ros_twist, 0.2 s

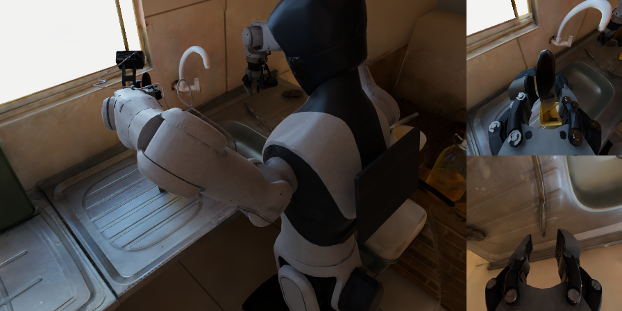R 547 -306 238, 0 1 -100, 34 94 1, 38. L 469 224 490, 74 -60 -30, -62 -78 2, 29. Camera -349 637 1000, 56 -51 -65, -68 -74 0

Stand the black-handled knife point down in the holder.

right_twist: {linear: {x: 0.000, y: 0.000, z: 0.000}, angular: {x: 0.00, y: 0.00, z: 0.00}}
right_gripper: {position: 0.038}
left_twist: {linear: {x: -0.003, y: 0.000, z: -0.185}, angular: {x: 0.00, y: 0.00, z: 0.00}}
left_gripper: {position: 0.000}
